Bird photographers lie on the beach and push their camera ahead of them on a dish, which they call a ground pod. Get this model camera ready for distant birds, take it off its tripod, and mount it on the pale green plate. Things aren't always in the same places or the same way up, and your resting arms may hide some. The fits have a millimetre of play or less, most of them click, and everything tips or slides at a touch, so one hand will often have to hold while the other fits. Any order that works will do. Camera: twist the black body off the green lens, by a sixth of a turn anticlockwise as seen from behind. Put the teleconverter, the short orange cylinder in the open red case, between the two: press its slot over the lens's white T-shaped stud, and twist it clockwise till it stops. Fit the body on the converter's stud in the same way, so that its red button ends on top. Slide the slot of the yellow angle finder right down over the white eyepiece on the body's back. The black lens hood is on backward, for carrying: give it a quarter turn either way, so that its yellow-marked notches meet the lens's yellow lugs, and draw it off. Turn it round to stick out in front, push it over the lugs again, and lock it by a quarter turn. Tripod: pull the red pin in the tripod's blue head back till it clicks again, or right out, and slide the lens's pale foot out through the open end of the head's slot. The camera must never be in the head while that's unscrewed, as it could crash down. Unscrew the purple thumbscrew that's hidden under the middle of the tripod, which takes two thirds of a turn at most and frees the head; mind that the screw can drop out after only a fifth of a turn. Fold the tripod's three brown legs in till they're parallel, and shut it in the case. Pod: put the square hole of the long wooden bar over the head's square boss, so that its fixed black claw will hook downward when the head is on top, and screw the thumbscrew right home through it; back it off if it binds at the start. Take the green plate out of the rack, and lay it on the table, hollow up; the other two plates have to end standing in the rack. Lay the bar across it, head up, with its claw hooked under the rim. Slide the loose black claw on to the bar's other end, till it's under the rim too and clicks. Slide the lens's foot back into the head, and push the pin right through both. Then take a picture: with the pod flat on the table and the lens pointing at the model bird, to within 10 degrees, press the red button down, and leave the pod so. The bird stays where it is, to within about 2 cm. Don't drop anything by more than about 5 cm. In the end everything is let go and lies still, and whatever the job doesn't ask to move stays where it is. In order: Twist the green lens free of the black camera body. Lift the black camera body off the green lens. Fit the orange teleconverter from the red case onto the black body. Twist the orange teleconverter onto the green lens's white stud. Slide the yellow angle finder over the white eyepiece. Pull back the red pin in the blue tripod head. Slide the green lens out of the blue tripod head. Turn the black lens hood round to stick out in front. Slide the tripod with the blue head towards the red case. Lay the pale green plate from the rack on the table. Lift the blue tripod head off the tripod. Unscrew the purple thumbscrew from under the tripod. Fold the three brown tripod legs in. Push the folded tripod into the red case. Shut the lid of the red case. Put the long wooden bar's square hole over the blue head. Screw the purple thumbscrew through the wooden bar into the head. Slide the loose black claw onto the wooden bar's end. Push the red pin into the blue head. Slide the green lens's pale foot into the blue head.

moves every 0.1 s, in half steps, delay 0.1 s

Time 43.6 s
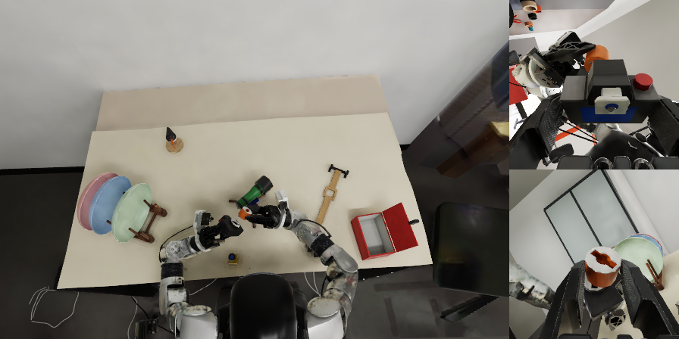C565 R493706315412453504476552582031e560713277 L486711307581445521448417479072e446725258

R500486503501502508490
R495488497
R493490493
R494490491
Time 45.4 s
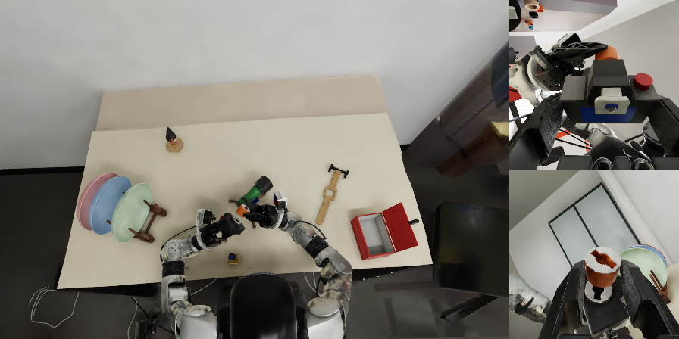C565 R493704316414449505475550583031e558716276 L487710309580445524446417489072e447725260

L503484510489504492490e499496509
L505490506495504494490
L502492504
L504496501
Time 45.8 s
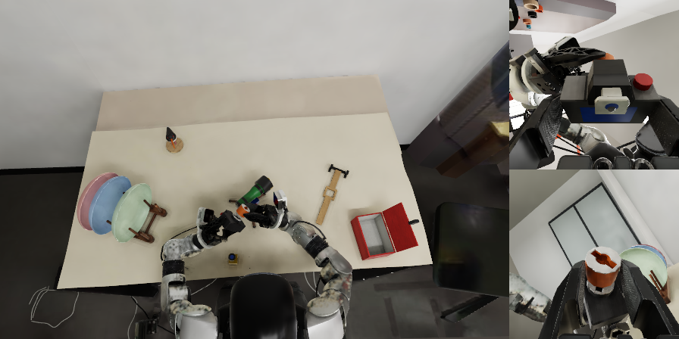C565 R493704316414449505475550583031e558716276 L487709310578443526443418493072e447725260

L506498499
L503496500
L503496500
hold
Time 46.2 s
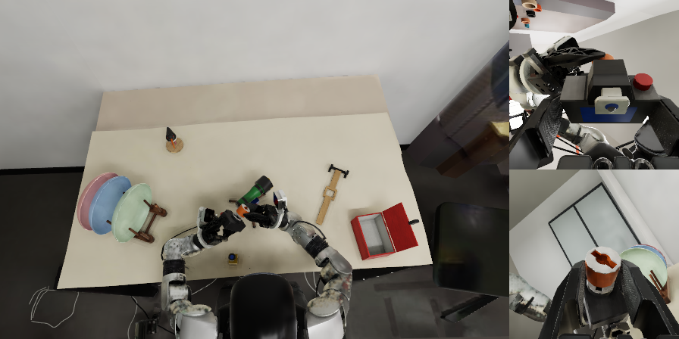C565 R493704316414449505475550583031e558716276 L487708310578443526442418493072e447725261

hold
hold
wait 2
L500500503
hold
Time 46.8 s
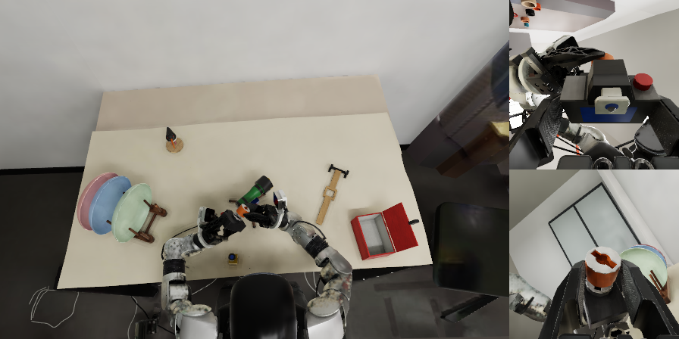C565 R493704316414449505475550583031e558716276 L488708310578443525442419493072e448725261

hold
L503498502
L507496505
L507492507
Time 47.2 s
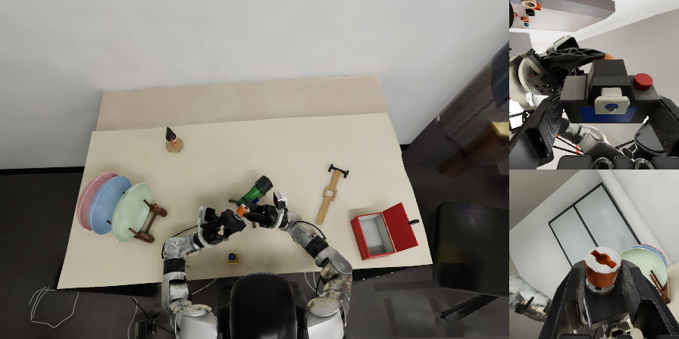C565 R493704316414449505475550583031e558716276 L488708311578443525443418494072e448725261

L507490507
L506490509
L507490510
R498502496 L507492507
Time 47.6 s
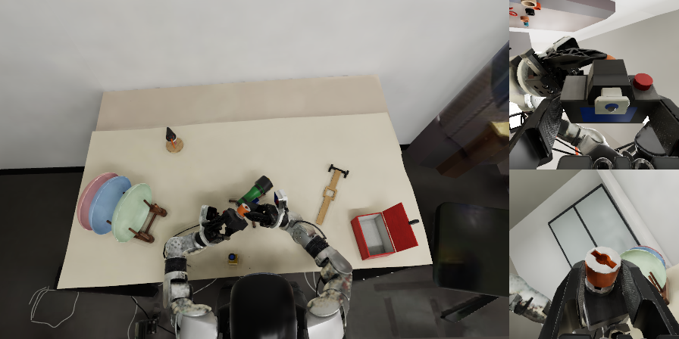C565 R493704316414449506476550583031e558716276 L489707312578443525442419494072e449725262

R498502496 L505494503
hold
hold
hold
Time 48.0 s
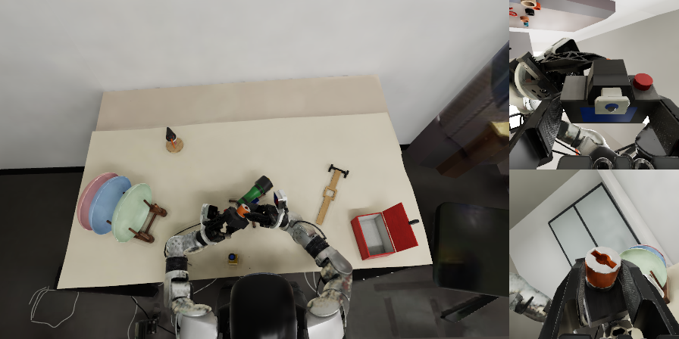C565 R493704316414449505475550583031e558716276 L490707312578443525442418494072e449725262

L500498503510490507490
L500498503520482517490
L500498503528476522490
L500498503530476526490
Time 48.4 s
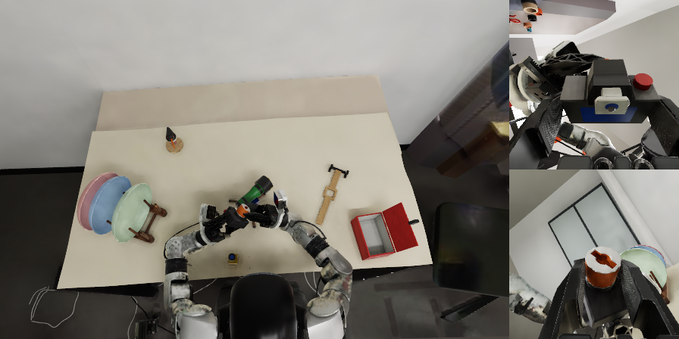C565 R493704316414449505475550583031e558716276 L490707312580446527448416484072e449725260

L499498502530476526490
L499498504529474528490
L499498504529474528490
L499498504529474528490
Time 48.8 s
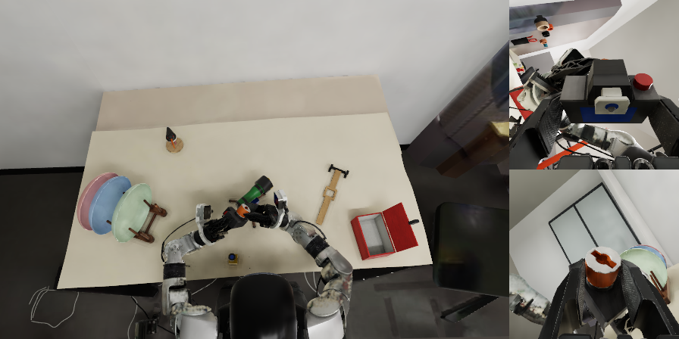C565 R493704316414449505475550583031e558716276 L490707312583453529464414464072e448726257

L499498504531476529490
L499498504532474528490
L499498504530474526490e506508485
L498496503530474526490
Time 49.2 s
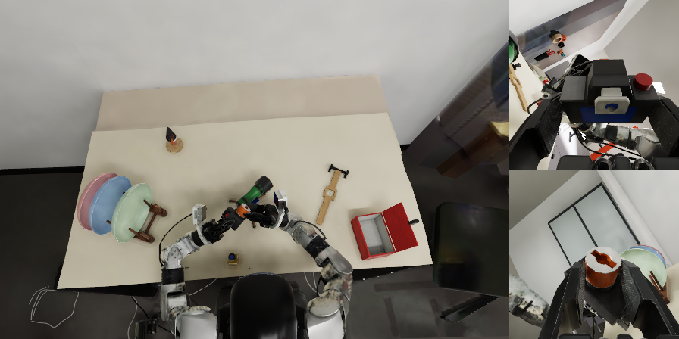C565 R493704316414449505475550583031e558716276 L490707312586461534483417446072e447727254

L498496503530474526490
L497496505531474529490
L497496505530474526490
L498496503530474526490
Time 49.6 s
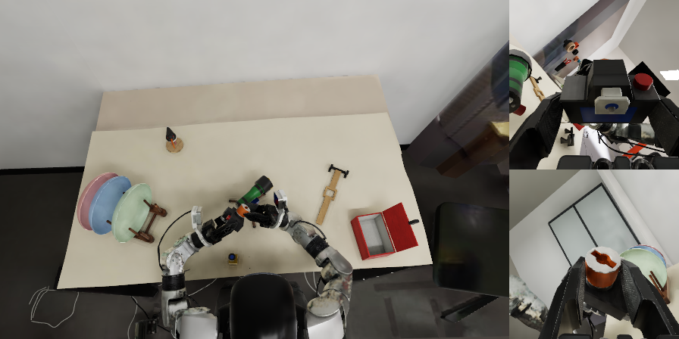C565 R493704316414449505475550583031e558716276 L490707312586468539503426433072e448728251

L497496505530474526490
L497494505532474528490
L497496505522482518490
L497494505513488509490
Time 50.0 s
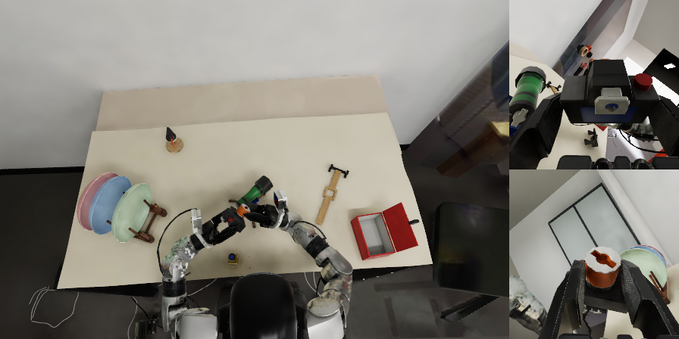C565 R493704315414449505475550583031e558716276 L490707312585473545520438424072e448729248

L495498504504496501490
L494498501500500497490
L495498504
L495498504
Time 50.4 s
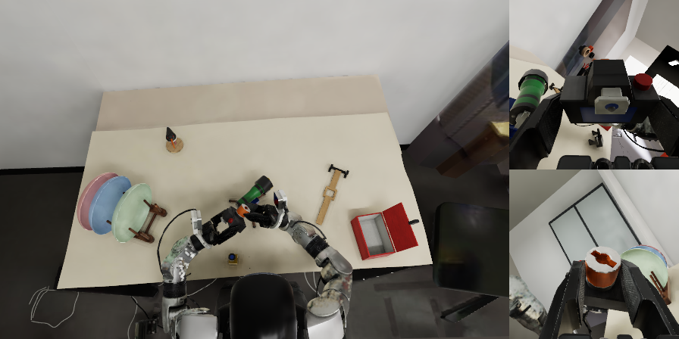C565 R493704316414449505475550583031e558716276 L490707312585473545521438424072e448729248

L496496502
L496496502
L496496502
L496496502
L496496502
L496496502
L496496502
L498498503
L499498502
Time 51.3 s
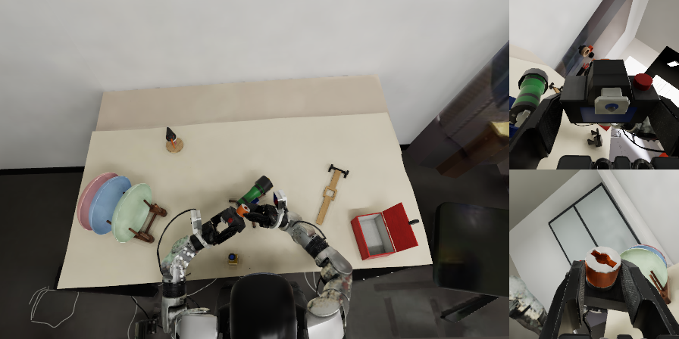C565 R493704316414449505475550583031e558716276 L490707312585473545520438424072e448729248

hold
R500502500500500500516
R500502500500500500516
R500502500500500500514
R500498503 L507512493494506501490
R500498503 L507510493494506501490
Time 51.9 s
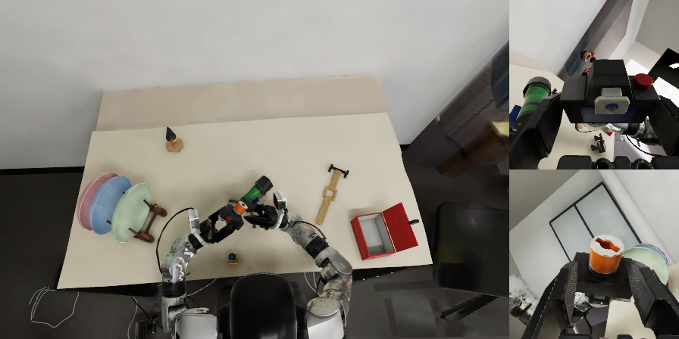C565 R493704315414449504474550582045e558716276 L488706313584471547522440423072e448729248

R500498503 L506508495
R500496503 L505506496
R523512502501502498500 L501504498
R546526501504500498500
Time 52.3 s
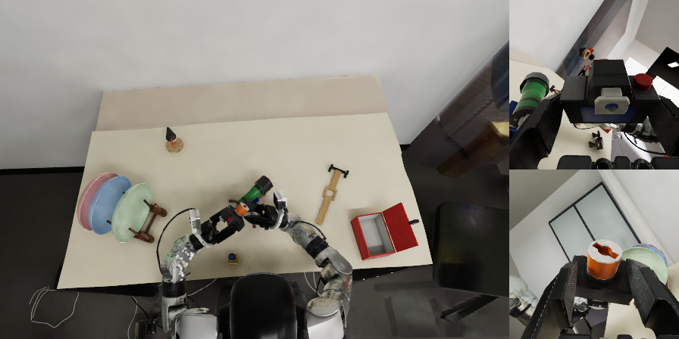C565 R493705315414450505475551583045e559715276 L489706312585472545521439424072e448729248

R547532504519498484506
R530530506531496473506
R512524511547494462500
R501524513554492455500
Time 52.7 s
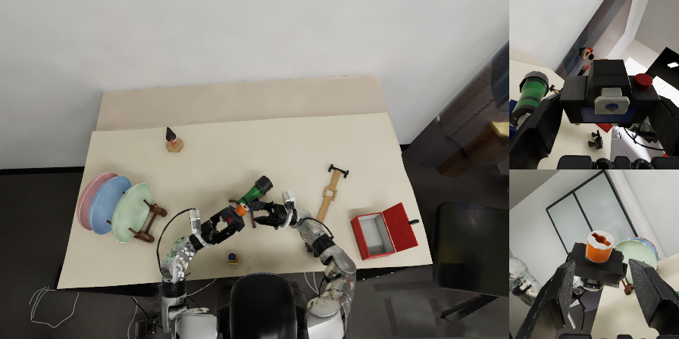C565 R499709316408460496479540589051e560712278 L489706312585472545521439424072e448728248

R500526514557492450500 L488522496484502508490
R500528514559494448500 L474544491468506514490
R500528514559494448500 L463556491457506516490
R500528517559492448500 L459554488457506516490
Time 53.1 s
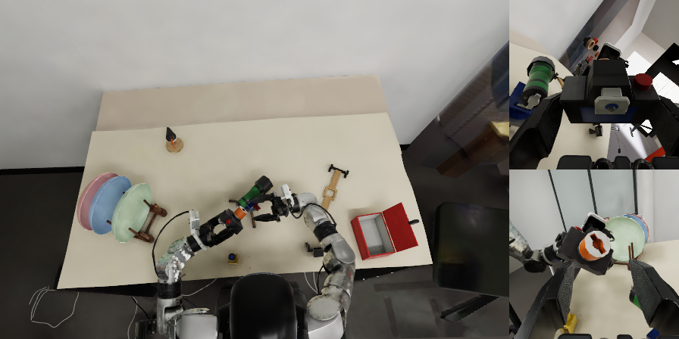C565 R499712319402493482481512598051e558705284 L486713311588486546523430433072e444726247

R501524520557492450500 L459554493457506516490
R501526520557492450500 L456556496456506518490
R502526518559494451500 L457556519454506516490
R502524521560494450500 L458554539454506516490
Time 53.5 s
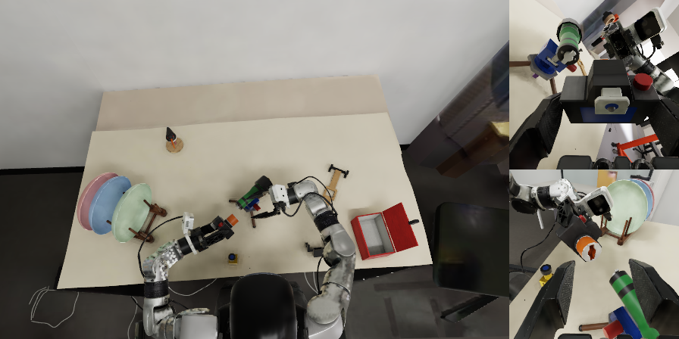C565 R498716322406528480475485596051e557698288 L479723310590508542530418452072e438722249

R501520520560492450500 L472538532469504510490
R499520522559492451500 L482526514482500504490
R502522521559492451500 L493508503
R501520523559494451500 L495496504
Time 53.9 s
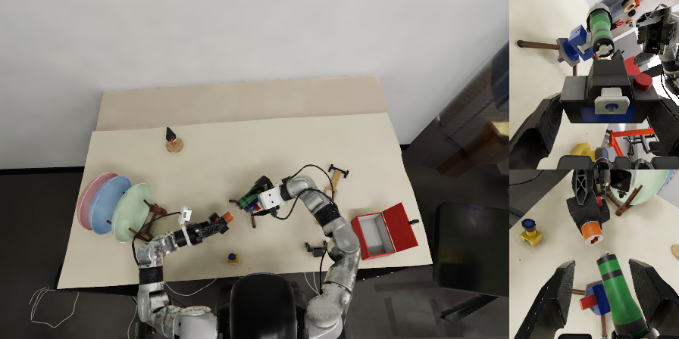C565 R498720325420560491461461584051e558690290 L477729314591518538532413464072e436718255

R501516526559494451500 L495494504
R503518527559494451500 L495492504
R505512521540498467500e499486502 L495492504
R507504515520502485500e501500498 L497492505
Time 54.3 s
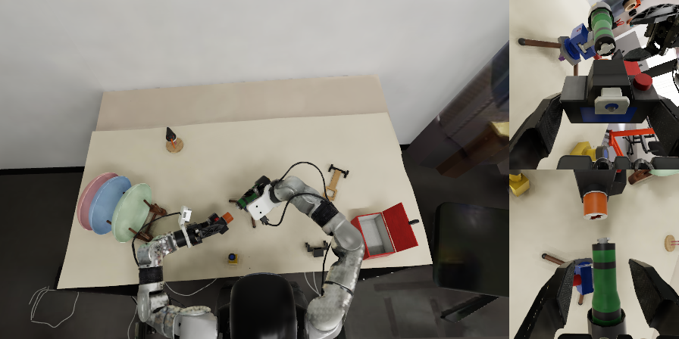C565 R498723327440579509444450566051e558685290 L476729314591518538532413464072e436718255

R504494512507504497500 L498494503
R502490511
R503492510
R501490508
